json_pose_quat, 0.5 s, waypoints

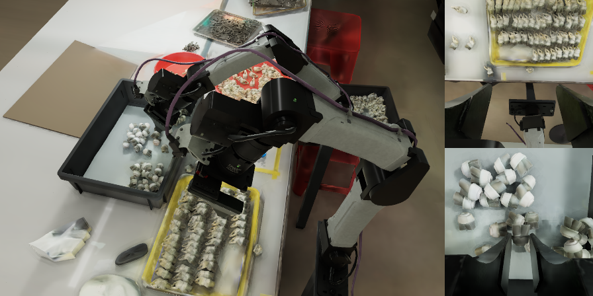R 564 -66 68, 70 -4 -71, -3 -100 2, 23. L 271 295 321, 47 1 -88, 1 -100 -1, 87. Camera 191 660 908, 14 -62 -77, -98 -21 -1
{"right": {"position": [0.564, -0.066, 0.068], "rotation": [0.016, 0.926, -0.010, 0.377], "gripper": 0.023}, "left": {"position": [0.271, 0.295, 0.321], "rotation": [0.006, -0.970, -0.004, -0.242], "gripper": 0.087}}

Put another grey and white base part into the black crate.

{"right": {"position": [0.565, -0.065, 0.058], "rotation": [0.012, 0.925, -0.008, 0.380], "gripper": 0.012}}
